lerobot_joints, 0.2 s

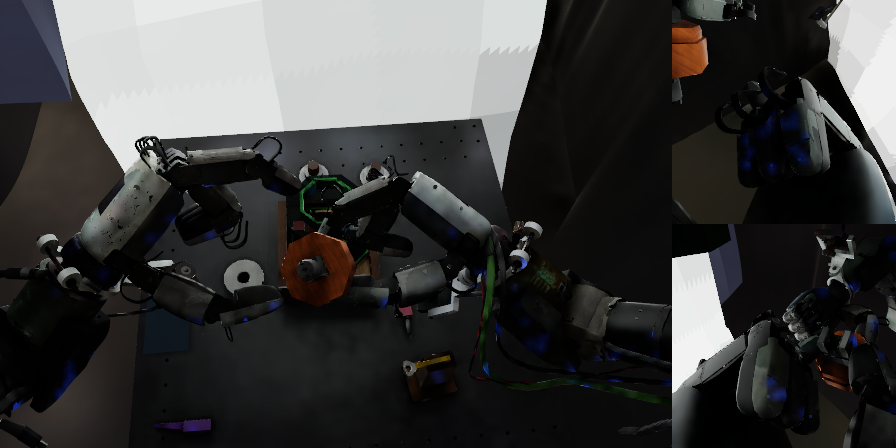R joints -39 -70 62 -3 61 0, 388 20 222, -40 81 43, -91 -29 -30, 24, tips 40 95 66, 43 44 72, 23 74 2, 36 73 -13, 47 71 -29. L joints 43 -51 63 7 -76 -2, 391 68 281, -38 -92 12, 83 -27 49, 72, tips 32 -122 79, 30 -23 83, 25 -73 17, 41 -70 5, 56 -67 -8. Camera 160 47 690, 50 -6 -86, -13 -99 0
{"right_j1.pos": -38.7, "right_j2.pos": -69.5, "right_j3.pos": 62.4, "right_j4.pos": -3.4, "right_j5.pos": 61.1, "right_j6.pos": 0.1, "right_grip.pos": 25, "right_thumb_x.pos": 40.5, "right_thumb_y.pos": 94.5, "right_thumb_z.pos": 65.5, "right_index_x.pos": 42.6, "right_index_y.pos": 44.1, "right_index_z.pos": 71.6, "right_middle_x.pos": 22.7, "right_middle_y.pos": 74.2, "right_middle_z.pos": 1.9, "right_ring_x.pos": 35.9, "right_ring_y.pos": 73.0, "right_ring_z.pos": -12.9, "right_little_x.pos": 47.2, "right_little_y.pos": 70.9, "right_little_z.pos": -29.1, "left_j1.pos": 43.1, "left_j2.pos": -51.2, "left_j3.pos": 63.2, "left_j4.pos": 6.9, "left_j5.pos": -75.9, "left_j6.pos": -2.3, "left_grip.pos": 76, "left_thumb_x.pos": 32.2, "left_thumb_y.pos": -121.8, "left_thumb_z.pos": 79.1, "left_index_x.pos": 29.6, "left_index_y.pos": -23.3, "left_index_z.pos": 83.2, "left_middle_x.pos": 25.5, "left_middle_y.pos": -73.2, "left_middle_z.pos": 16.8, "left_ring_x.pos": 40.7, "left_ring_y.pos": -69.8, "left_ring_z.pos": 4.8, "left_little_x.pos": 56.3, "left_little_y.pos": -66.6, "left_little_z.pos": -7.7}

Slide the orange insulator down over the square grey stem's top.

{"right_j1.pos": -38.9, "right_j2.pos": -69.4, "right_j3.pos": 62.3, "right_j4.pos": -3.1, "right_j5.pos": 61.0, "right_j6.pos": -0.4, "right_grip.pos": 0, "right_thumb_x.pos": 40.5, "right_thumb_y.pos": 95.1, "right_thumb_z.pos": 65.6, "right_index_x.pos": 42.6, "right_index_y.pos": 43.9, "right_index_z.pos": 71.7, "right_middle_x.pos": 22.7, "right_middle_y.pos": 74.2, "right_middle_z.pos": 1.9, "right_ring_x.pos": 35.9, "right_ring_y.pos": 73.0, "right_ring_z.pos": -12.9, "right_little_x.pos": 47.2, "right_little_y.pos": 70.9, "right_little_z.pos": -29.1, "left_j1.pos": 44.0, "left_j2.pos": -43.4, "left_j3.pos": 54.4, "left_j4.pos": 1.1, "left_j5.pos": -74.5, "left_j6.pos": 6.5, "left_grip.pos": 73, "left_thumb_x.pos": 32.3, "left_thumb_y.pos": -121.3, "left_thumb_z.pos": 79.1, "left_index_x.pos": 29.6, "left_index_y.pos": -23.3, "left_index_z.pos": 83.2, "left_middle_x.pos": 25.5, "left_middle_y.pos": -73.2, "left_middle_z.pos": 16.8, "left_ring_x.pos": 40.7, "left_ring_y.pos": -69.8, "left_ring_z.pos": 4.8, "left_little_x.pos": 56.3, "left_little_y.pos": -66.6, "left_little_z.pos": -7.7}
